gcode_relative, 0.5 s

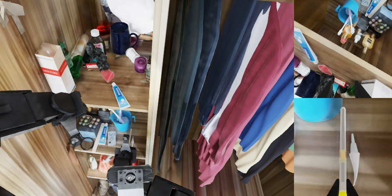R 440 25 23, 76 -12 -63, -15 -99 1, 7. L 345 155 469, 59 -24 -77, -16 90 -40, 25. Camera -70 -10 983, 66 -6 -75, -6 -100 3

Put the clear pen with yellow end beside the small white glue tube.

T1 G91 G1 X-0.6 Y-0.5 Z-1.1 A0.0 B0.1 C-0.2 S0.0
T2 G91 G1 X0.0 Y0.0 Z0.0 A0.0 B0.0 C0.0 S26.2
